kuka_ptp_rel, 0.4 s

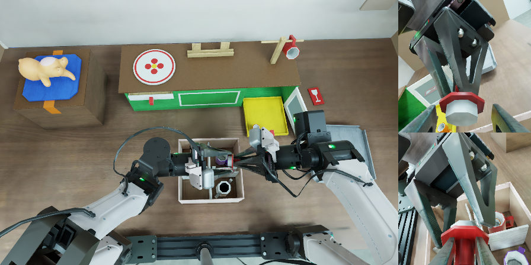R joints 4 71 44 -47 -66 -56, 209 -79 200, 4 92 -39, 95 -15 -26, 13. L joints -34 83 24 50 55 38, 210 -46 195, 4 -99 -10, -87 1 -49, 43. Camera 68 28 791, 35 -1 -94, -3 -100 0

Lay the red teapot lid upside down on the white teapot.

R: GRIP(7.8)
L: PTP_REL {A1 -0.01, A2 0.20, A3 -0.10, A4 0.79, A5 0.04, A6 -0.22}
L: GRIP(33.6)
